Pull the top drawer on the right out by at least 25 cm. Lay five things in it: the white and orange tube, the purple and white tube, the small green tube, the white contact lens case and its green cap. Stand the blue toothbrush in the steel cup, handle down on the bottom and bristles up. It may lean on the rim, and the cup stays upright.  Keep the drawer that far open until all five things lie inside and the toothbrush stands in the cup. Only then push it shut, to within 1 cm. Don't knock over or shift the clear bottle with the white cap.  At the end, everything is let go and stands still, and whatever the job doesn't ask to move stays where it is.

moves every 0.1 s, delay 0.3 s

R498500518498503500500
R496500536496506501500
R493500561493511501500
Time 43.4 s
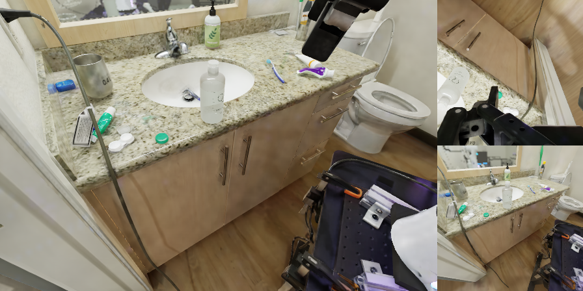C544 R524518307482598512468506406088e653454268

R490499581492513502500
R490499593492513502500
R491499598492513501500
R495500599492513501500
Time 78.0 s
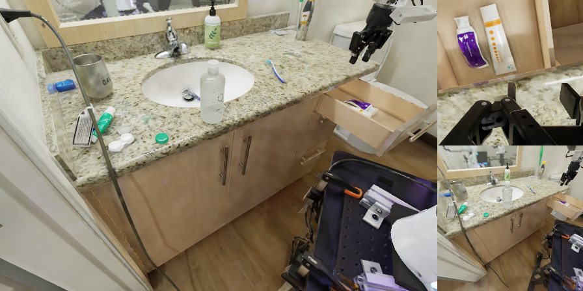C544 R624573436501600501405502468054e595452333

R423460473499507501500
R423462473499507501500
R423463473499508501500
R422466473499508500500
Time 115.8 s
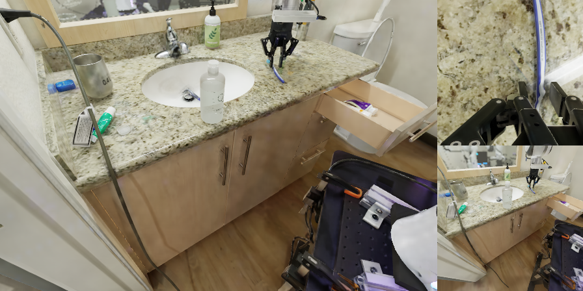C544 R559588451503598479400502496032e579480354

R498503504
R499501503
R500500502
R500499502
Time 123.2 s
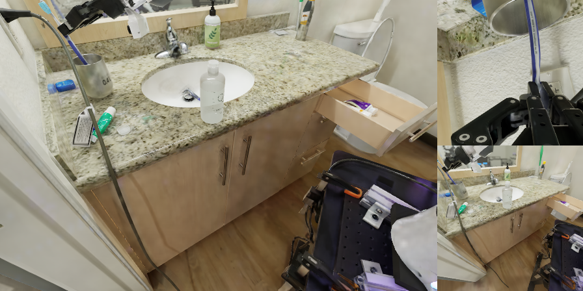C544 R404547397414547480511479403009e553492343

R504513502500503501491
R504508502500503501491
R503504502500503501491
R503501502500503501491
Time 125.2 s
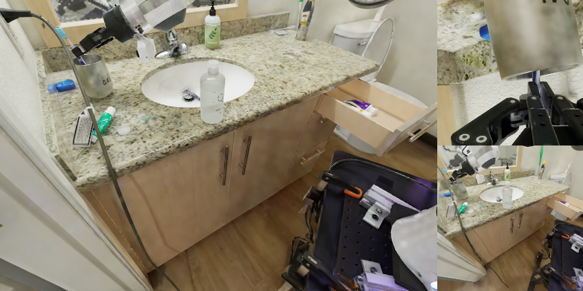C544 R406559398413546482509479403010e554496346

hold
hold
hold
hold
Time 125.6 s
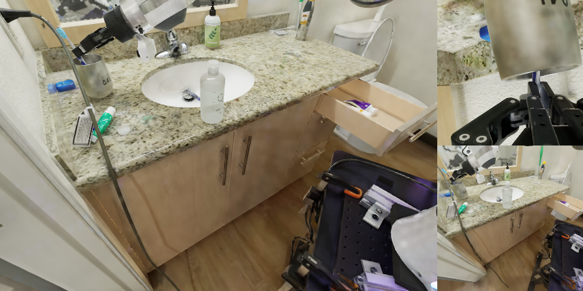C544 R406559398413546482509479403009e554496346

hold
R499499499500500500523
R500499499500500500523
R500500499500500500522
R500500499500500500513
R507498499498502493500
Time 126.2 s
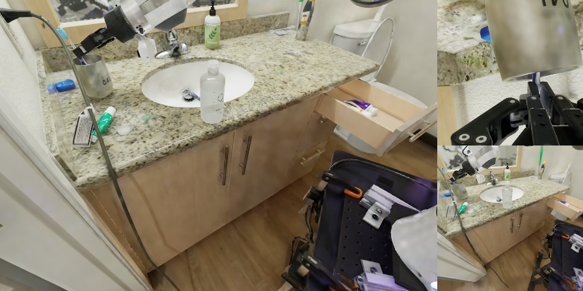C544 R406559398413546482509479403014e554496346

R513494499496505485500
R523489498493508475500
R530483493491510468500
R536482489488512464500
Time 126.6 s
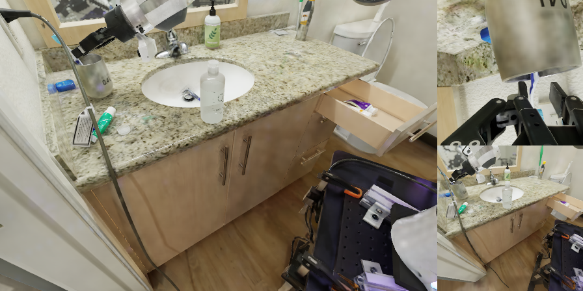C544 R407559398414548483507478403032e554494345

R541485486487513461500
R544495481486516461500
R545504478485519461500
R542518466484521463509
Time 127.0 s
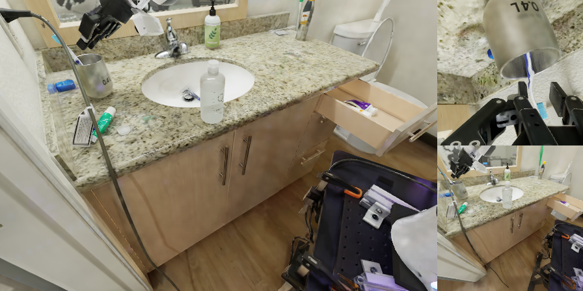C544 R414554398429569486489469405032e552484337

R539530456484523464509
R528536456484527467508
R520538458485531469500
R512535465485534471500
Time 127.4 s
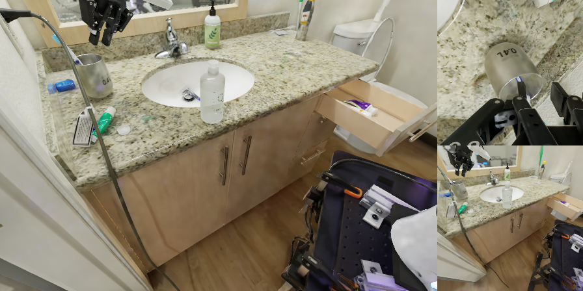C544 R427552392455588484459464416038e551476330

R506533471485536473500
R500533477484536475500
R496534481483537477500
R492537480481537481500
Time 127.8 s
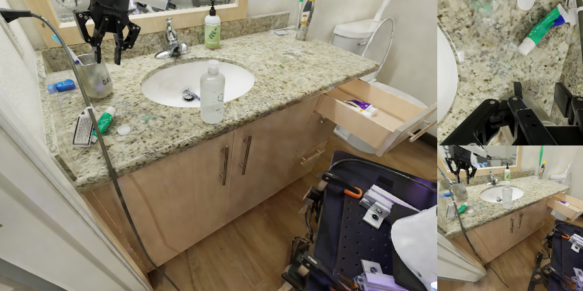C544 R434559380475594478425467443042e548476325

R489539477480537484500
R487541475483532488500
R487542474487528490500
R489532480492518493500
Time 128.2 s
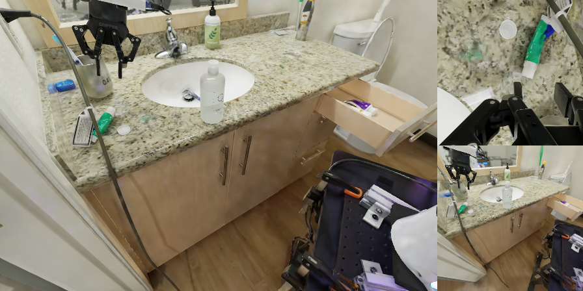C544 R436565374484593468404477482042e544482326

R490523485496510496500
R492516489498504497500
R493512491
R494512492
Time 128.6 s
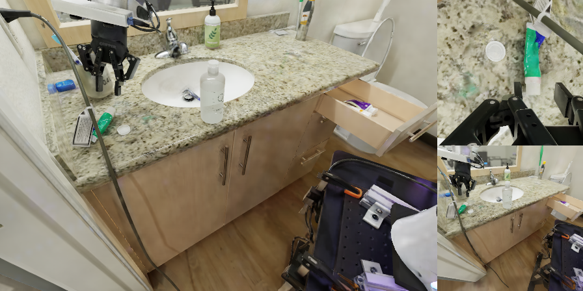C544 R434573369482590461402485511042e542487327

R494512493
R494512494
R495509496
R496505499
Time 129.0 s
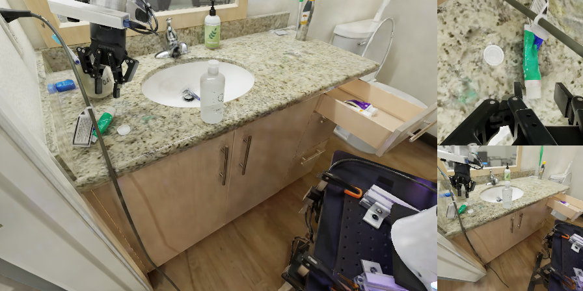C544 R434574368482590461402487514042e542487327

R497501501
R499499502
R500498501
R502498500
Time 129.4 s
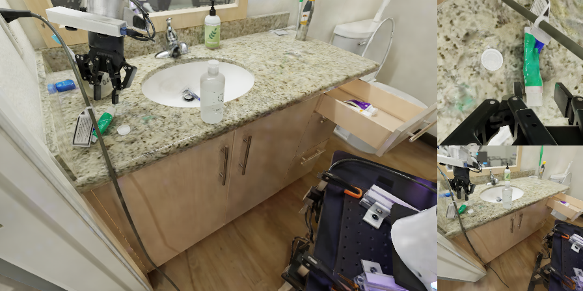C544 R432577366483590461402488514042e541489326

R503499500
R504499500
R504500500
R504500500
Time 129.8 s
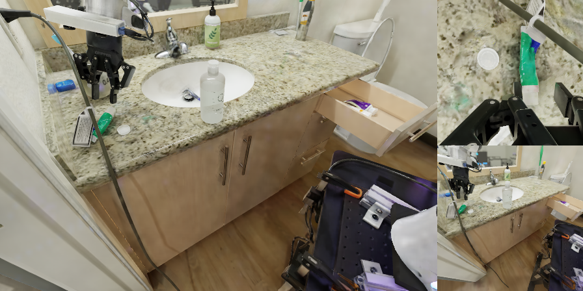C544 R431577367482590461402487514042e541490327

R503500499
R502500499
R501499499
hold
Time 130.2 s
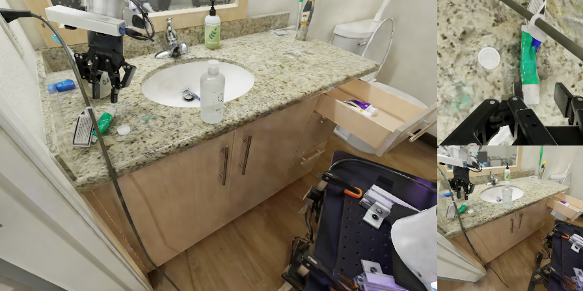C544 R432577367483590461402487514042e541490327

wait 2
R499511496502504498500
R497523493504509496500
R495530490504509496500
R494534490504507497500
R495529493504504499500
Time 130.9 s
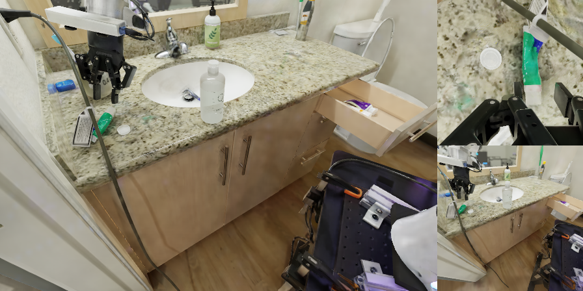C544 R432577367484590461402489515042e540490327

R496524498504503500500
R497517502504502501500
R498512503503502501500
R498509503503502501500
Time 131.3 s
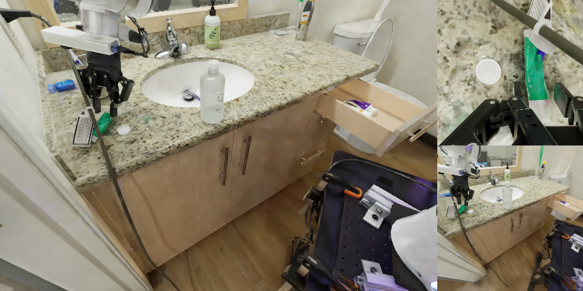C544 R431585362485591462402492520042e539492325

R498507503503501501500
R497506503503501501500
R497506503503501501500
R497506503503501501500
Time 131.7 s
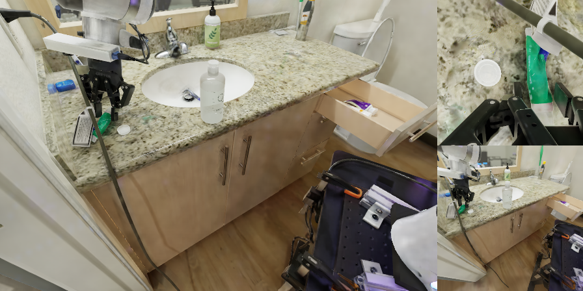C544 R431587362485591463402492521042e538492325

R497506503503501501500
R498506503503501501500
R499504502
R500502501
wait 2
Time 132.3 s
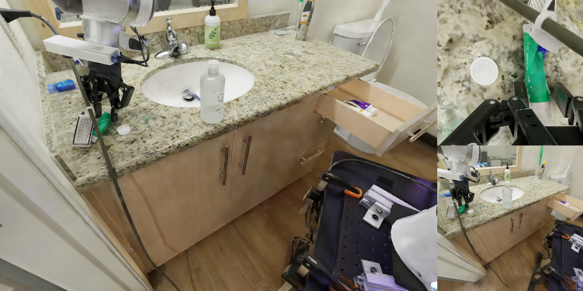C544 R430589363484592465403491521042e538492324

R501498499
R501498499
R500498498
R500497498
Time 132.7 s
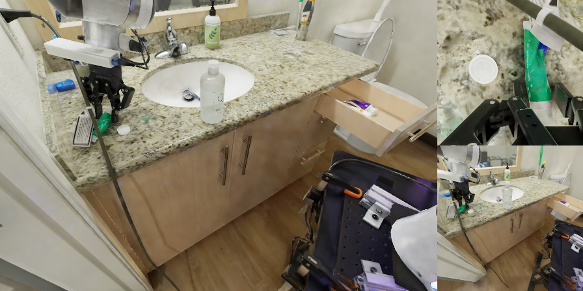C544 R430589363484593466403491521042e538492324

R500497498
R500497498
R501498499
R501498499
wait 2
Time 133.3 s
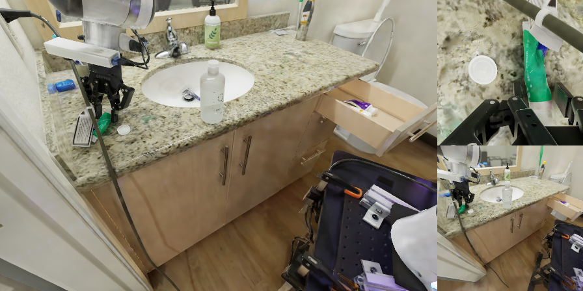C544 R430589363484592466403491522042e538492324

hold
hold
hold
R500500500500500500460
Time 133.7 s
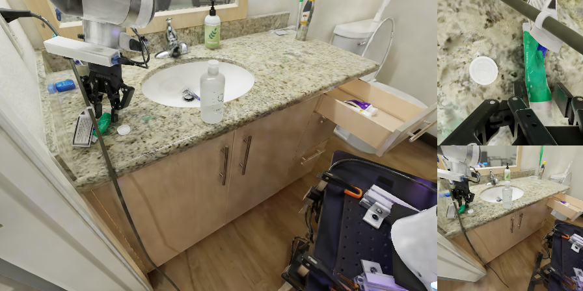C544 R430589363484592466403491522042e538492323

R500499500500500500460
R500499500500500500461
R500500500500500500470
R500500500500500500475
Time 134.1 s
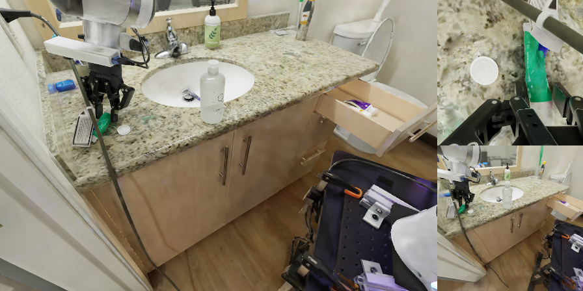C544 R430589363484592466403491522034e538492323

R500500500500500500475
R500500500500500500475
hold
R508489513
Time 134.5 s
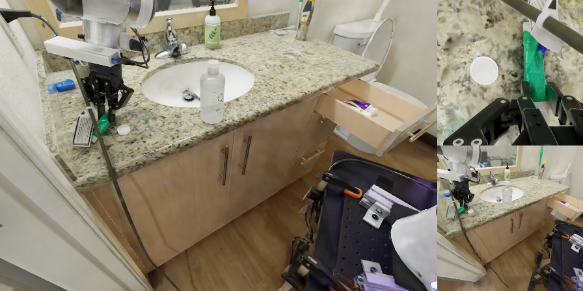C544 R430589363484592466403491522025e538491324

R515479525
R534470541
R551464550
R567466552
R576470549498499498490
R582476542498499498490
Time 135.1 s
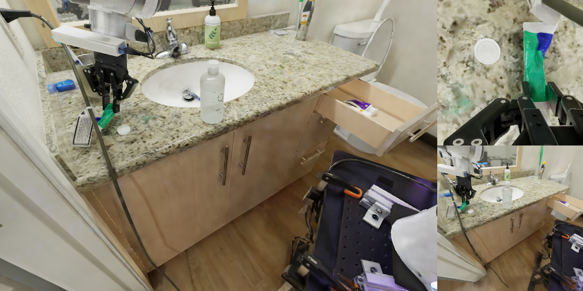C544 R434584371482593467403489522025e541489325

R584481536498499498490
R586485532498499498490
R586487530498499498490
R586489529498499498490
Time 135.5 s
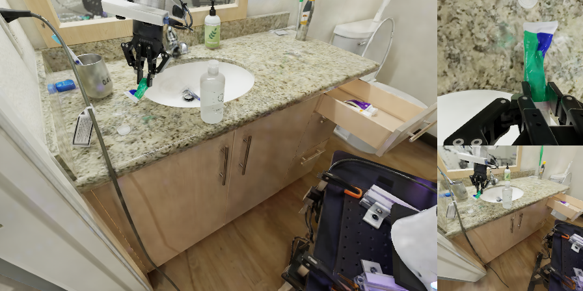C544 R455575389481593468403489523025e550478330

R586489528498498498490
R586490527498498498490
R586490527
R587491527
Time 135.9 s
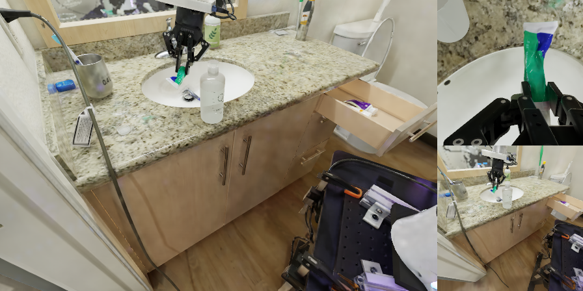C544 R480572402481593467403489524025e560469333

R587491526
R587491525499498498490
R587491525499498498490
R588492524499498497490
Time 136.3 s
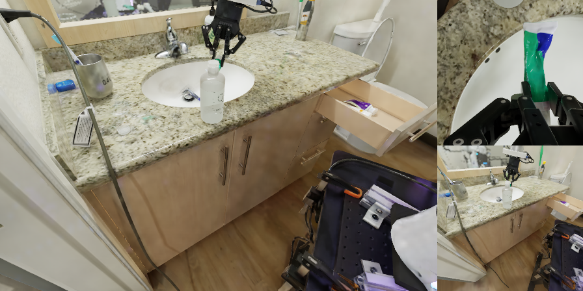C544 R506570412481592466404489524025e569463334

R588492523499498497490
R587493521499498497490
R587494520499498497490
R588497517499498497490
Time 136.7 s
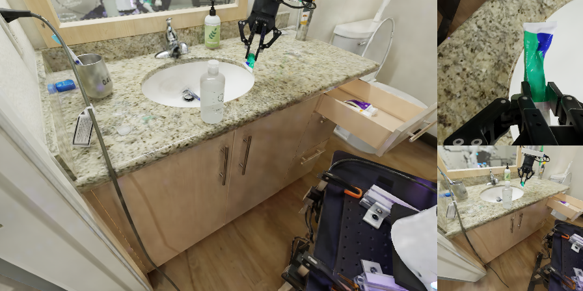C544 R532569421480592466404488525025e578460336

R589499515499498497490
R589502511499498497490
R589505509499498497490
R589508505499498498490
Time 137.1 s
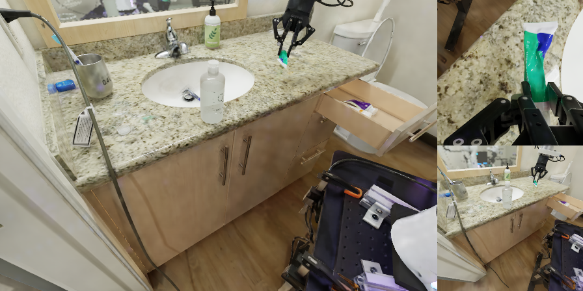C544 R559568427480592467404489525025e586459339

R589512503499498497490
R589516499498497497490
R589521498498497497490
R588526496498497497490
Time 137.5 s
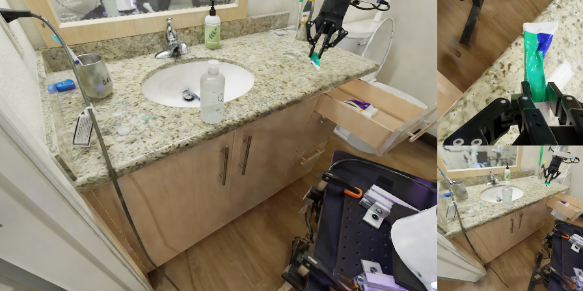C544 R587570430480592467404488526025e593459341

R588530495499498496490
R586533494499498496490
R585535494499497496490
R581537494499497496490
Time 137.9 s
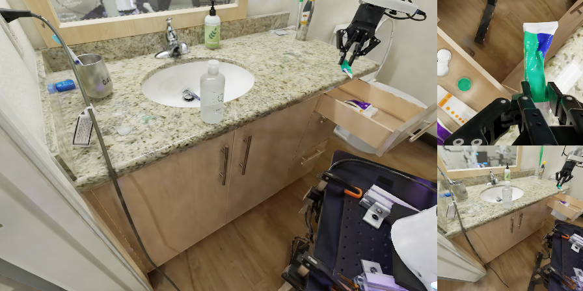C544 R613575427478592467404487526025e601460343

R579539494500497495490
R576542496500497495490
R572543497499497495490
R566546499499497496490
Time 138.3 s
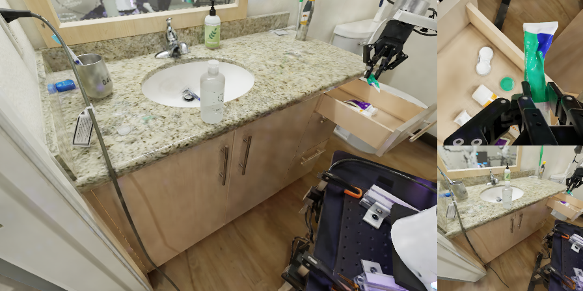C544 R638584421478592467405487527025e608464347

R562548502499497496490
R553553506499497496490
R545557509499497497490
R531559514500497498490
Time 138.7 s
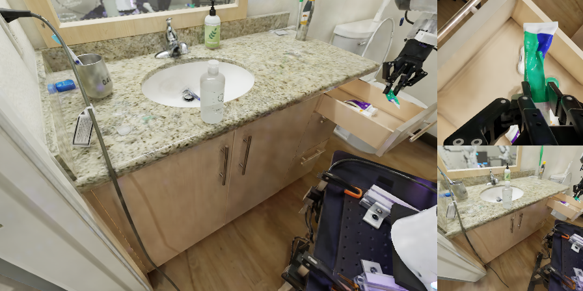C544 R657595416479592467405488527025e615470352

R520559517
R512551517
R508542516
R507531515
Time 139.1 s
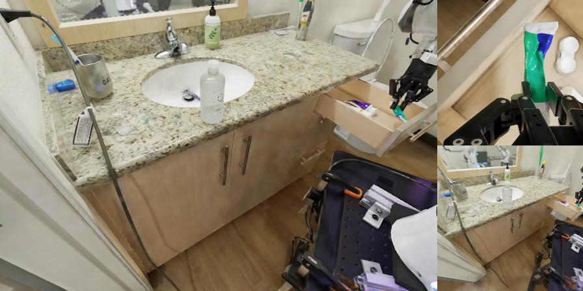C544 R669609413480592466404489527025e620479357

R506523515
R506516515
R506512514
R506510514
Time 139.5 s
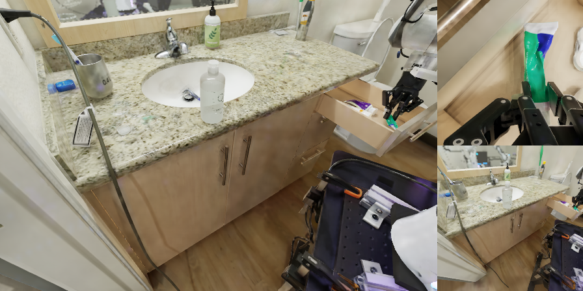C544 R669619414481592465404490526025e622486360

R505509514
R505509513
R504510513
R504509512
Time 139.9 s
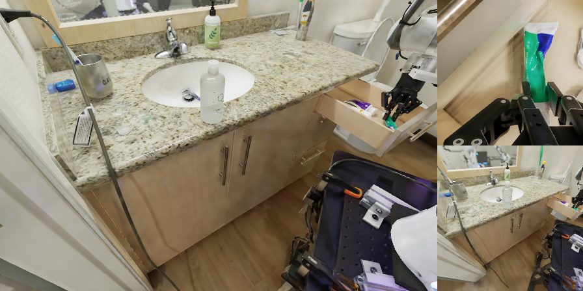C544 R670621414481592465404490526025e622487361

R504506510
R503502507
R502499504
R501497502
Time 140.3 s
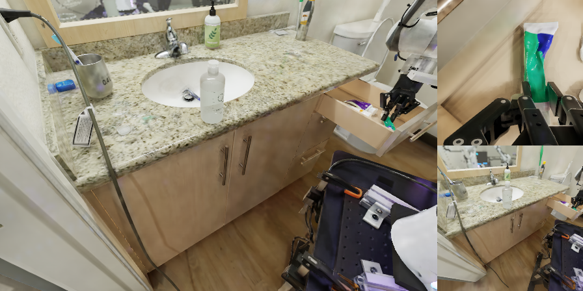C544 R670623416481592466404490525025e623489361

R500497500
R500497498
R499498497
R499498497
